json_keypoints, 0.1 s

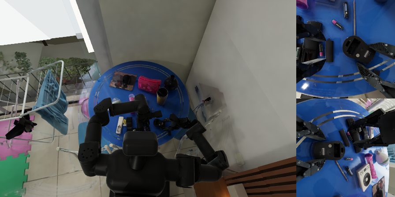R 415 -142 25, 13 71 -69, 99 -17 0, 57. L 381 -12 39, 2 -7 -100, -94 -35 0, 53. Camera -129 -42 1389, 49 2 -87, 9 -100 2
{"right": {"points": [400.1, -227.1, 108.3, 377.1, -135.1, 25.2, 453.1, -148.2, 25.5]}, "left": {"points": [378.3, -3.7, 158.7, 346.5, -24.6, 39.1, 415.3, 1.0, 38.9]}}

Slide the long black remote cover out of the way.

{"right": {"points": [400.0, -227.2, 108.3, 383.7, -136.4, 25.3, 446.3, -147.2, 25.5]}, "left": {"points": [378.4, -2.8, 158.2, 349.1, -22.1, 38.4, 413.3, 1.8, 38.5]}}
